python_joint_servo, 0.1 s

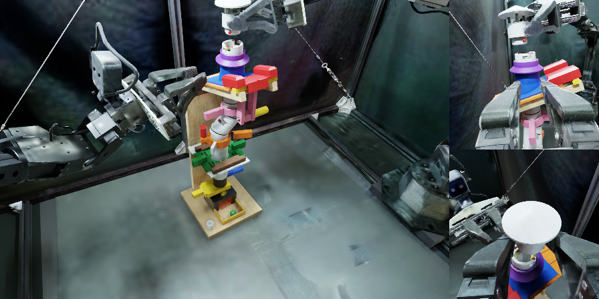R joints -33 -14 4 10 27 -7, 242 -47 450, 44 85 -29, 88 -47 -4, 36. L joints 38 -5 35 32 -55 -28, 216 34 377, 17 -93 32, -98 -18 0, 22. Camera -225 189 633, 67 -32 -67, -42 -91 1
right.servo_j([-0.578, -0.251, 0.063, 0.180, 0.478, -0.129])
right.gripper.move(0.036)
left.servo_j([0.657, -0.092, 0.605, 0.557, -0.952, -0.496])
left.gripper.move(0.022)

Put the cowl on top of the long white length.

right.servo_j([-0.560, -0.251, 0.074, 0.169, 0.466, -0.118])
right.gripper.move(0.000)
left.gripper.move(0.023)
